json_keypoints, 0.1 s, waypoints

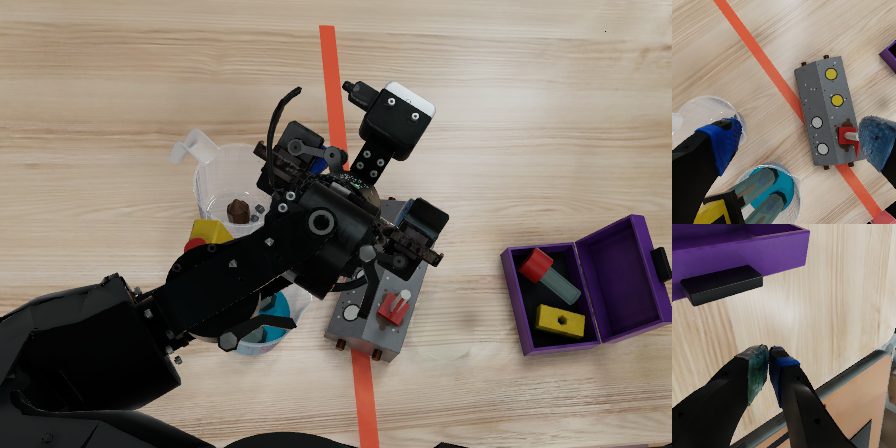R 280 -360 108, 62 17 -77, 79 -13 60, 0. L 301 33 222, 53 -37 -76, -58 -82 0, 75. Camera 1 202 865, 37 -20 -91, -8 -98 18
{"right": {"points": [206.1, -380.5, 200.2, 272.3, -359.0, 102.0, 288.0, -361.6, 114.0]}, "left": {"points": [237.4, 77.7, 313.3, 273.4, -6.1, 221.8, 328.5, 71.8, 221.9]}}

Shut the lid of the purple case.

{"right": {"points": [195.5, -377.2, 190.6, 260.6, -354.1, 92.0, 276.5, -356.5, 104.0]}, "left": {"points": [239.0, 78.4, 314.1, 273.5, -5.1, 221.9, 328.9, 71.8, 221.8]}}
